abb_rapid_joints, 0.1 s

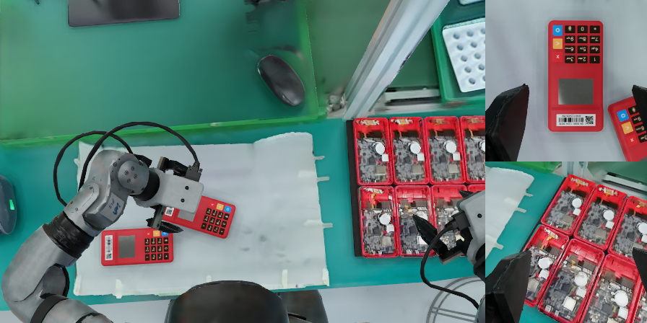R joints 20 -47 -59 -29 21 58 72, 187 -320 146, 69 30 -66, 39 -92 -1, 79. L joints -53 63 -45 -14 -12 24 -78, 230 83 67, -19 -49 -85, -94 35 1, 80. Camera 98 -5 939, 22 -1 -97, -7 -100 0
T_ROB_R: MoveAbsJ [20.3,-46.5,-58.5,-28.7,20.6,58.4,72.5], vmax, fine, tool0;
T_ROB_R: g_MoveTo 79.3;
T_ROB_L: MoveAbsJ [-52.9,62.7,-44.9,-14.1,-12.4,24.4,-77.7], vmax, fine, tool0;
T_ROB_L: g_MoveTo 79.8;

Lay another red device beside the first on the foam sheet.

T_ROB_R: g_MoveTo 79.8;
T_ROB_L: MoveAbsJ [-52.7,62.5,-44.9,-14.2,-12.2,24.3,-77.3], vmax, fine, tool0;
